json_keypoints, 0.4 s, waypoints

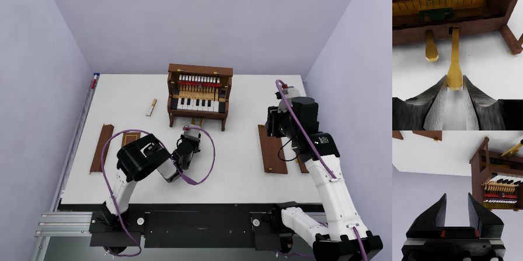R 288 -252 276, 80 15 -59, -18 98 0, 36. L 373 9 49, 95 -30 -11, -30 -95 3, 18. Camera -159 19 971, 51 -1 -86, 1 -100 1
{"right": {"points": [192.0, -269.2, 346.4, 292.7, -279.1, 276.1, 282.7, -224.3, 276.2]}, "left": {"points": [259.4, 45.1, 62.2, 367.5, -9.0, 49.9, 378.8, 27.1, 48.9]}}

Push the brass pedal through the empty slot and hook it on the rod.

{"right": {"points": [190.8, -268.3, 345.4, 291.6, -279.4, 275.3, 281.9, -223.7, 275.4]}, "left": {"points": [261.5, 45.6, 57.6, 371.3, -1.3, 41.7, 377.5, 17.7, 41.6]}}
